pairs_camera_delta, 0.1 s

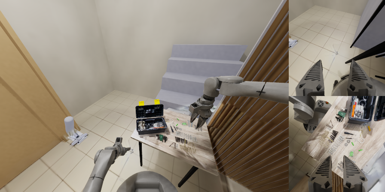R 379 212 625, 1 84 55, -25 -53 81, 49. L -200 498 788, 1 46 89, 100 -1 -1, 119. Base. Camera 653, 0 -84 -54

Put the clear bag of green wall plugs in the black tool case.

R: position x=+0 y=+0 z=+0 rotation rx=-0.1 ry=+0.0 rz=+0.1 grip=-1 | L: position x=+0 y=+0 z=+0 grip=+1 | base forward=+9 left=-3 turn_left=+0.4
